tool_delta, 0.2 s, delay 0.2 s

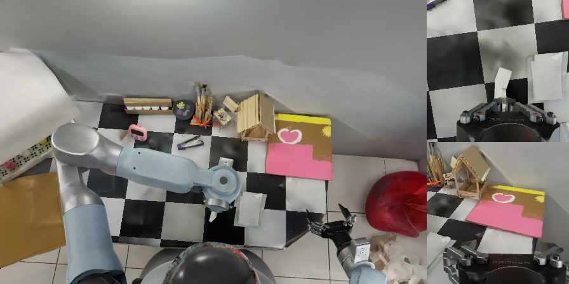R 362 1108 185, -14 61 78, 98 0 17, 104. L 34 1130 191, 0 100 0, 98 0 -22, 8. Camera 1233, 2 94 34, 100 -2 0

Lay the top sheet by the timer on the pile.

L523561508500500496492
